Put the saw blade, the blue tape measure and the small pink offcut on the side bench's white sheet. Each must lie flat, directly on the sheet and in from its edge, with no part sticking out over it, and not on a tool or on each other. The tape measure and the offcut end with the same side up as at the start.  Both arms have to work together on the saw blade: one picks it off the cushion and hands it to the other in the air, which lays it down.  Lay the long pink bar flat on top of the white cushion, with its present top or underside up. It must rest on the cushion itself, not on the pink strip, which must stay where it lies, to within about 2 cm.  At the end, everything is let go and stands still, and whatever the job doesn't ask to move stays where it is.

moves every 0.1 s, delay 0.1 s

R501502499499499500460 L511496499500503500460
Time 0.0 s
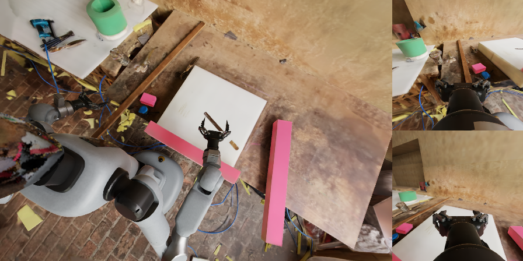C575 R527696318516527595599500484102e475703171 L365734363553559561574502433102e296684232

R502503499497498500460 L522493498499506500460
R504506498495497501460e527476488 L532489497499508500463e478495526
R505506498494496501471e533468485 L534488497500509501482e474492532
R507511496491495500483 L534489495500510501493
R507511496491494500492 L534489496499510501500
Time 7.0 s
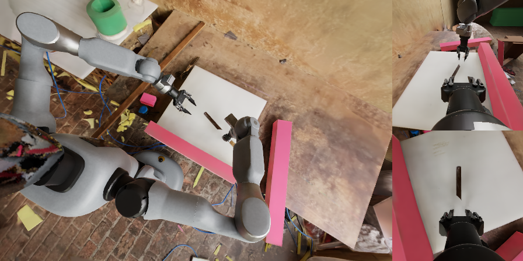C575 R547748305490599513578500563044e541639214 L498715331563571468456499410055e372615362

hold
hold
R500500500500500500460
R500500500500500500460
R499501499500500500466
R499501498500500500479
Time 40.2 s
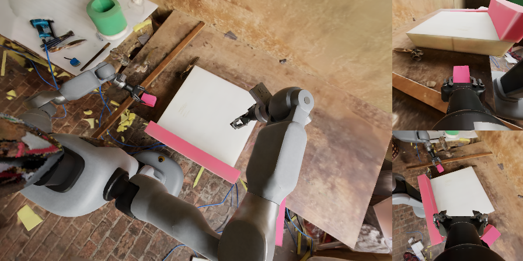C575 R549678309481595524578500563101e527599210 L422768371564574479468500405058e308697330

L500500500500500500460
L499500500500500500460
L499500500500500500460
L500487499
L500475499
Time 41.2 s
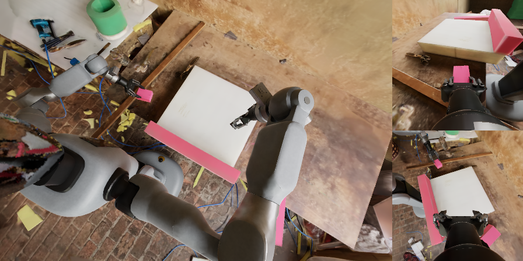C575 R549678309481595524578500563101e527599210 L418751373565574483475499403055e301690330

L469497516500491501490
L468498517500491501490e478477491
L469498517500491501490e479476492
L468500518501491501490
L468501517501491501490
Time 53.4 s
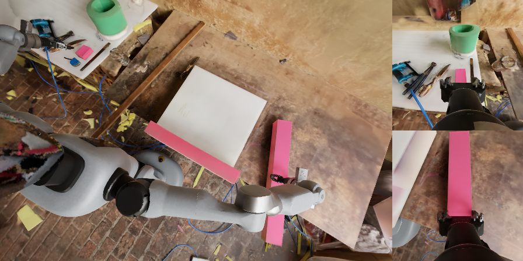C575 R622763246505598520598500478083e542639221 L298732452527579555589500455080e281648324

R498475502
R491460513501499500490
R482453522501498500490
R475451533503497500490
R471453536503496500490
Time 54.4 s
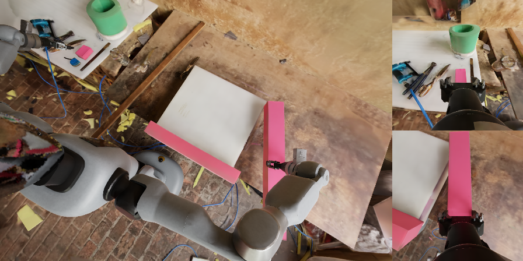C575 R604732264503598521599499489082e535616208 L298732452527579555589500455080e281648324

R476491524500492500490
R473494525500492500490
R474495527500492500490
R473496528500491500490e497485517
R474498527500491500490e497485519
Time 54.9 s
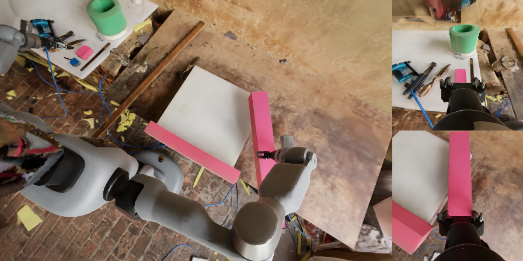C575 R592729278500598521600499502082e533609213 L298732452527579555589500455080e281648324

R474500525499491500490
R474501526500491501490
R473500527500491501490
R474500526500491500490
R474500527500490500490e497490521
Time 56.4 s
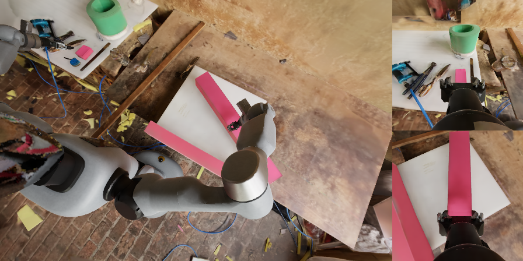C575 R555729318489598518584499554082e530599242 L298732452527579555589500455080e281648324

R474501526499487500490
R476500527500487500490
R477499526500487500490
R477500526500487500490
R477500527500487500490
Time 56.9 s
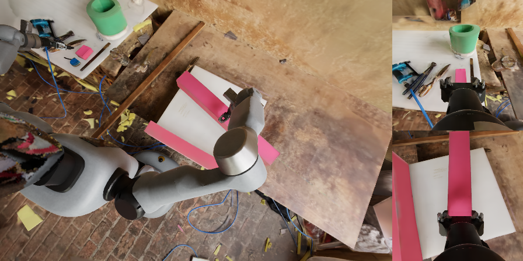C575 R540730333485598514567500574082e527600256 L298732452527579555589500455080e281648324

R477501526500487499490
R479501525500487499490
R486501516500492500490
R492507511500495500490
R494512509500496500490
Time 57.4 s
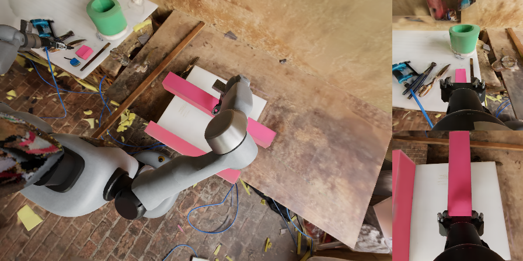C575 R531732343483598511553500585082e524601267 L298732452527579555589500455080e281648324

R492512509500496500490
R495508507501497499490
R499507504
R500507501
R500508500
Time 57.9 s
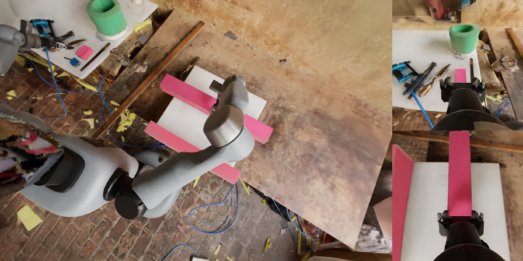C575 R529737345483598511550499587082e523604270 L298732452527579555589500455080e281648324

R500507501
R501506501
R501506501
R501504501
R501503501
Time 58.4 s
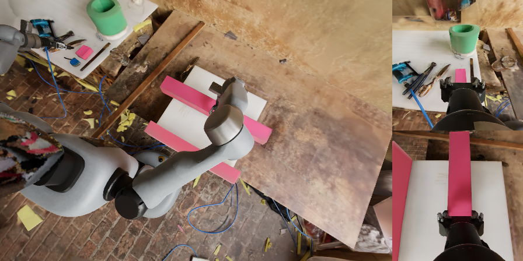C575 R529740345482598511550499587082e524606271 L298732452527579555589500455080e281648324

R501502501
R501502501
R501502501
R501502501
R501502501
R501502501
R501502501
R501501501500500500521
R500499501500500500521
R500497500500500500517
R500495499500500500506
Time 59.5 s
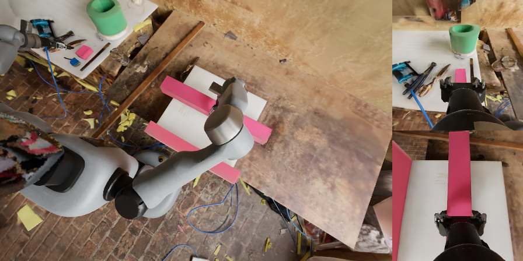C575 R529740345482598511550499587100e524605271 L298732452527579555589500455080e281648324

R501484498
R502474497
R505460499
R506452498
R508448498
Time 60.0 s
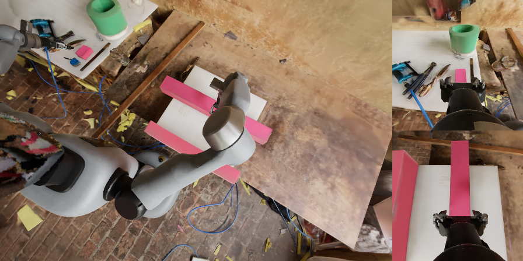C575 R529725344482598511549500587101e522599266 L298732452527579555589500455080e281648324

R508450497
R506462497
R506472499
R504486499
R503494500
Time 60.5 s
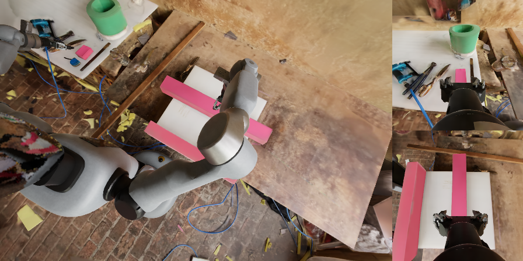C575 R531709343482598511549499587101e520592260 L298732452527579555589500455080e281648324

R501499499
hold
hold
hold
hold
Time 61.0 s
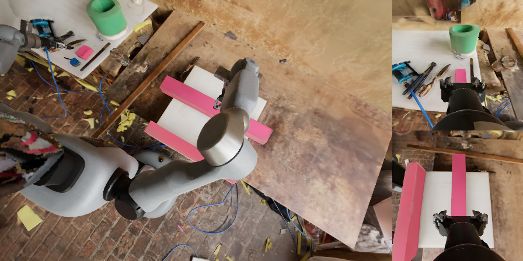C575 R532708343482598511550499587101e519591260 L298732452527579555589500455080e281648324

hold
hold
hold
hold
hold
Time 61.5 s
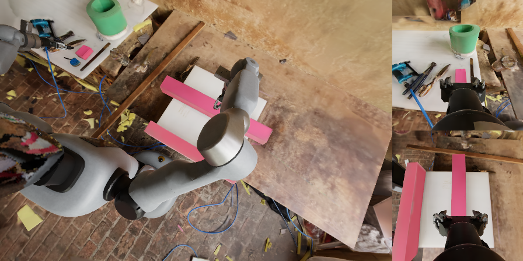C575 R532708343482598511550499587101e519591260 L298732452527579555589500455080e281648324

hold
hold
hold
hold
hold
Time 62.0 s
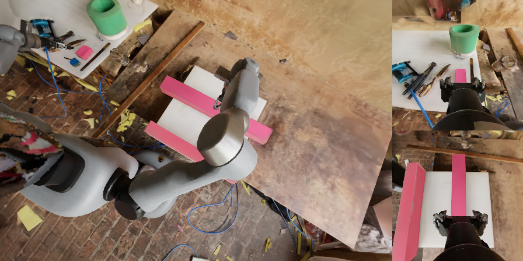C575 R532708343482598511550499587101e519591260 L298732452527579555589500455080e281648324

done
